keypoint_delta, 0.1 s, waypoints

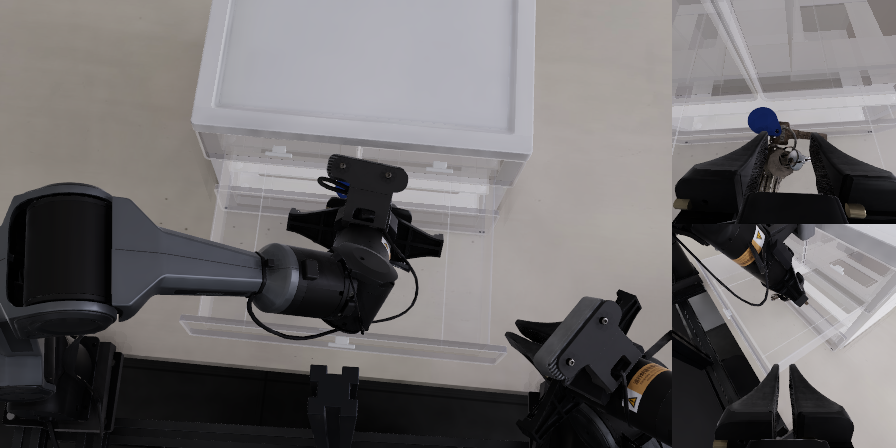R 184 796 170, -58 64 51, 65 -1 76, 9. L 39 868 330, 10 77 63, 98 2 -19, 39. Camera 978, 0 94 34, 100 0 0

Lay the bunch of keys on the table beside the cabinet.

R500501499503498506497498499 L499508500497500500506501499
